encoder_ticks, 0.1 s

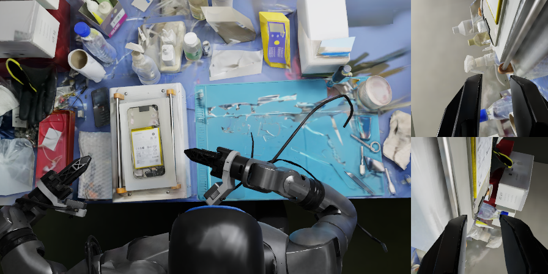R joints -25 -30 39 -42 -55 -12 42, 188 73 158, 32 89 -32, 0 34 94, 22. L joints 54 88 43 26 77 -63 78, 178 307 165, 67 -68 -29, -8 32 -94, 20. Camera 145 -12 847, 11 8 -99, -3 -100 -8
1760,1704,2489,1573,1424,1908,2530,22,2665,3046,2534,2343,2925,1326,2933,20

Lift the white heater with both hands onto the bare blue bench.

1760,1704,2489,1573,1424,1908,2530,22,2667,3041,2536,2339,2922,1326,2924,19
